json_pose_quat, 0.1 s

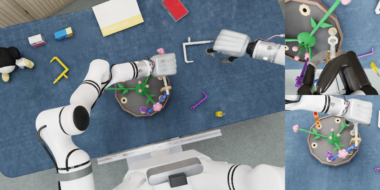R 373 -292 218, -35 24 -91, 62 78 -4, 25, tips -21 101 117, -37 123 138, -30 83 79, -44 83 63, -60 81 54. L 383 -83 150, -27 1 -96, -2 -100 0, 22, tips 17 98 119, 42 119 139, 32 81 77, 43 81 61, 56 86 48. Camera 225 42 1008, 10 -2 -99, -24 -97 0
{"right": {"position": [0.373, -0.292, 0.218], "rotation": [0.210, -0.323, -0.921, -0.055], "gripper": 0.025, "thumb": [-0.021, 0.101, 0.117], "index": [-0.037, 0.123, 0.138], "middle": [-0.030, 0.083, 0.079], "ring": [-0.044, 0.083, 0.063], "little": [-0.060, 0.081, 0.054]}, "left": {"position": [0.383, -0.083, 0.150], "rotation": [0.002, -0.991, 0.008, 0.134], "gripper": 0.022, "thumb": [0.017, 0.098, 0.119], "index": [0.042, 0.119, 0.139], "middle": [0.032, 0.081, 0.077], "ring": [0.043, 0.081, 0.061], "little": [0.056, 0.086, 0.048]}}

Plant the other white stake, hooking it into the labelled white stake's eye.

{"right": {"position": [0.373, -0.291, 0.218], "rotation": [0.210, -0.324, -0.921, -0.054], "gripper": 0.023}, "left": {"position": [0.382, -0.084, 0.151], "rotation": [0.001, -0.991, 0.008, 0.135], "gripper": 0.029, "thumb": [0.016, 0.099, 0.119]}}
